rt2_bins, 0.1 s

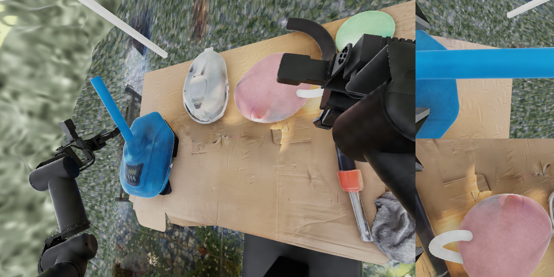R 463 -172 187, 7 38 -92, 98 -21 -1, 85. L 413 646 208, 66 6 -75, 9 -100 0, 89. Camera 298 -203 708, 13 55 -82, 9 -83 -54

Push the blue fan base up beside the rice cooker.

0 128 128 128 128 128 128 51 108 124 126 128 131 126 23
